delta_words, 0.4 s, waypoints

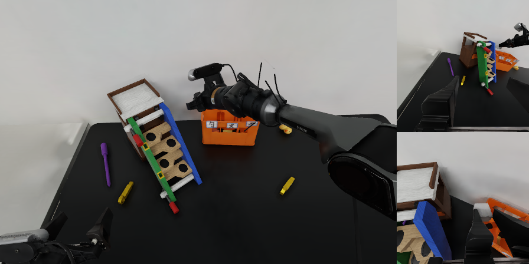R -11 425 505, -41 59 70, 88 4 48, 31. L -253 427 147, 5 33 94, 99 -17 1, 100. Camera 628, -3 76 65, 100 4 0

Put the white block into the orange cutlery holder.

R right 30 down 11 away 39 tipnear 2 cw 8 tipright 3 close 6 L right 0
